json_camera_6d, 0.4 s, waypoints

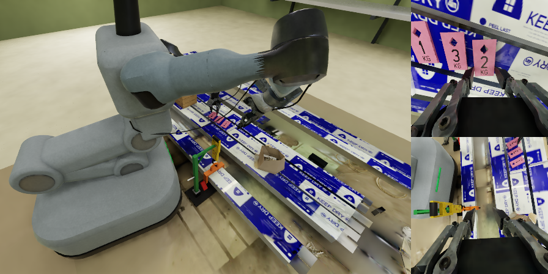R 175 -49 895, -39 49 78, 79 -27 56, 41. L 69 -188 1430, 1 73 68, -83 -38 42, 45. Camera 973, 0 -71 -71
{"right": {"position": [0.175, -0.049, 0.895], "rotation": [-0.480, -0.832, 0.279, 0.787, -0.268, 0.556], "gripper": 0.041}, "left": {"position": [0.069, -0.188, 1.430], "rotation": [-0.564, 0.565, -0.602, -0.826, -0.379, 0.417], "gripper": 0.045}}

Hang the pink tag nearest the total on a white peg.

{"right": {"position": [0.176, -0.049, 0.895], "rotation": [-0.480, -0.831, 0.280, 0.788, -0.268, 0.555], "gripper": 0.042}, "left": {"position": [0.033, -0.232, 1.352], "rotation": [-0.417, 0.573, -0.705, -0.907, -0.309, 0.286], "gripper": 0.028}}
